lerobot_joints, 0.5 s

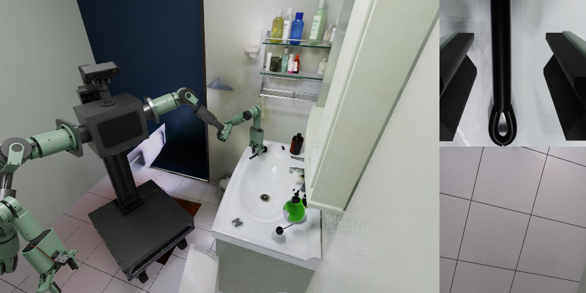R joints 128 -60 -71 -118 46 142 -15, 507 -447 103, 29 3 -96, 63 -76 16, 75. L joints 66 59 -106 -100 -32 129 -95, 463 710 33, 1 11 -99, 100 -3 0, 34. Torso joints 507. Base. Camera 1149 -344 927, -58 59 -56, 71 70 0
{"right_j1.pos": 128.5, "right_j2.pos": -60.0, "right_j3.pos": -71.2, "right_j4.pos": -117.8, "right_j5.pos": 46.1, "right_j6.pos": 141.9, "right_j7.pos": -15.3, "right_grip.pos": 100, "left_j1.pos": 66.4, "left_j2.pos": 59.0, "left_j3.pos": -106.1, "left_j4.pos": -99.5, "left_j5.pos": -32.2, "left_j6.pos": 128.9, "left_j7.pos": -95.0, "left_grip.pos": 45, "t1.pos": 506.6, "forward.pos": 0.0, "left.pos": 0.0, "turn_left.pos": 0.0}

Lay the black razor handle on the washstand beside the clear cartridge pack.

{"right_j1.pos": 128.5, "right_j2.pos": -60.0, "right_j3.pos": -71.2, "right_j4.pos": -117.8, "right_j5.pos": 46.1, "right_j6.pos": 141.9, "right_j7.pos": -15.3, "right_grip.pos": 100, "left_j1.pos": 67.7, "left_j2.pos": 59.8, "left_j3.pos": -106.1, "left_j4.pos": -99.0, "left_j5.pos": -31.4, "left_j6.pos": 127.1, "left_j7.pos": -94.6, "left_grip.pos": 0, "t1.pos": 506.6, "forward.pos": 0.0, "left.pos": 0.0, "turn_left.pos": 0.0}
